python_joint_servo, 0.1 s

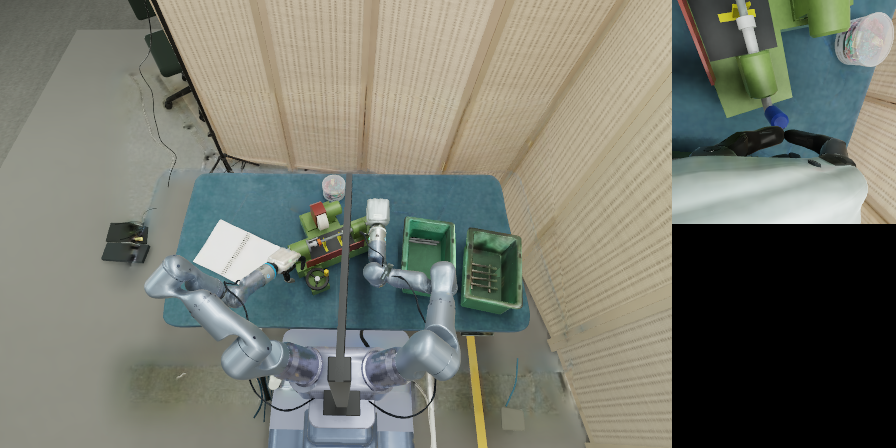R joints 62 -103 40 -82 -24 77 -73, 557 -97 199, 34 7 -94, 91 21 35, 0, tips 2 108 95, -19 116 128, -26 79 87, -42 75 79, -59 69 78. L joints -51 -51 2 -125 52 44 17, 322 167 170, -21 -35 -91, 84 -54 1, 43, tips 4 87 123, 21 125 146, 30 69 105, 44 68 91, 58 62 77. Camera -152 -7 1407, 48 3 -88, 3 -100 -2
right.servo_j([1.080, -1.797, 0.695, -1.431, -0.415, 1.342, -1.277])
right.gripper.move(0.000)
right.move_thumb(0.002, 0.108, 0.095)
right.move_index(-0.019, 0.116, 0.128)
right.move_middle(-0.026, 0.079, 0.087)
right.move_ring(-0.042, 0.075, 0.079)
right.move_little(-0.059, 0.069, 0.078)
left.servo_j([-0.887, -0.888, 0.029, -2.184, 0.902, 0.766, 0.294])
left.gripper.move(0.043)
left.move_thumb(0.004, 0.087, 0.123)
left.move_index(0.021, 0.125, 0.146)
left.move_middle(0.030, 0.069, 0.105)
left.move_ring(0.044, 0.068, 0.091)
left.move_little(0.058, 0.062, 0.077)

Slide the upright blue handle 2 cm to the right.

right.servo_j([1.091, -1.798, 0.703, -1.418, -0.399, 1.323, -1.278])
right.move_index(-0.019, 0.115, 0.128)
left.servo_j([-0.899, -0.892, 0.028, -2.181, 0.892, 0.763, 0.301])
left.gripper.move(0.040)
left.move_thumb(0.004, 0.086, 0.124)
